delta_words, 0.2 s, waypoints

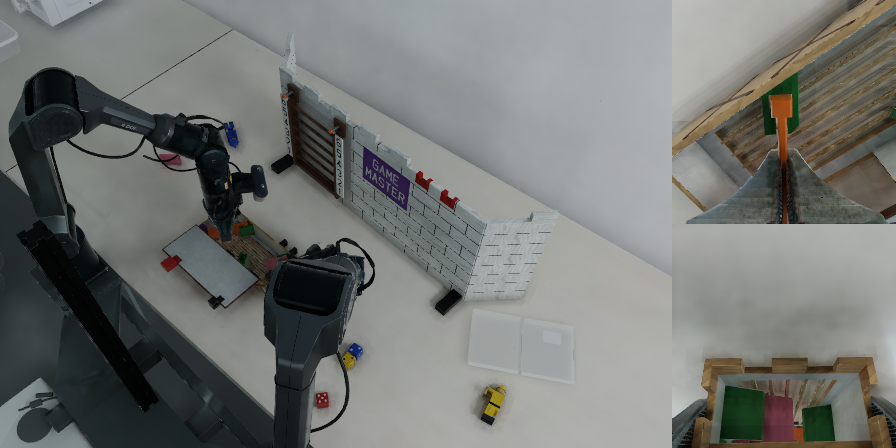R -105 979 624, -51 73 46, -67 0 -74, 84. L -228 973 740, -1 100 -1, 23 -1 -97, 3. Camera 1010, -1 79 61, 100 1 0

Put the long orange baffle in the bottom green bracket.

R right 0 tipaway 0 close 41 L down 7 near 1 tipaway 0 close 3
